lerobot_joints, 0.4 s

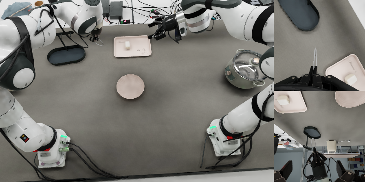R joints 17 4 11 -119 77 135 72, 521 -85 371, 11 86 -50, -99 12 0, 89. L joints -41 13 11 -108 18 128 -104, 585 237 271, 27 17 -95, 87 -46 16, 4. Camera -202 19 1081, 44 -2 -90, -6 -100 -1
{"right_j1.pos": 16.9, "right_j2.pos": 4.1, "right_j3.pos": 10.9, "right_j4.pos": -119.3, "right_j5.pos": 77.5, "right_j6.pos": 135.3, "right_j7.pos": 72.0, "right_grip.pos": 100, "left_j1.pos": -41.3, "left_j2.pos": 13.3, "left_j3.pos": 11.0, "left_j4.pos": -107.7, "left_j5.pos": 17.6, "left_j6.pos": 128.0, "left_j7.pos": -104.5, "left_grip.pos": 5}

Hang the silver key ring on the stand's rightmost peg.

{"right_j1.pos": 16.9, "right_j2.pos": 4.1, "right_j3.pos": 10.9, "right_j4.pos": -119.3, "right_j5.pos": 77.5, "right_j6.pos": 135.3, "right_j7.pos": 72.0, "right_grip.pos": 100, "left_j1.pos": -42.7, "left_j2.pos": 30.0, "left_j3.pos": 16.3, "left_j4.pos": -85.7, "left_j5.pos": 22.5, "left_j6.pos": 102.9, "left_j7.pos": -118.7, "left_grip.pos": 0}
